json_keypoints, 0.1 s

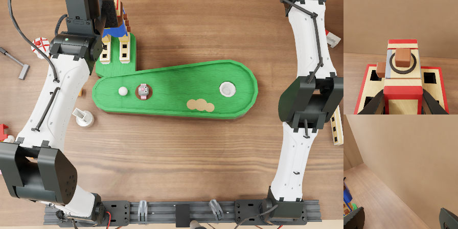R 635 -134 312, 55 82 -13, 80 -57 -17, 69. L 524 210 275, 86 6 -50, 7 -100 1, 32. Camera 32 22 907, 28 1 -96, -1 -100 -1
{"right": {"points": [568.7, -232.7, 326.7, 599.2, -108.5, 319.4, 671.1, -159.2, 303.9]}, "left": {"points": [421.0, 202.9, 334.9, 526.4, 184.6, 274.7, 522.5, 236.0, 274.4]}}

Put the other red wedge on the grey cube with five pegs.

{"right": {"points": [568.7, -232.7, 326.7, 599.0, -108.4, 319.5, 671.3, -159.4, 303.9]}, "left": {"points": [430.1, 174.5, 337.1, 537.1, 180.8, 277.9, 523.2, 227.3, 277.6]}}
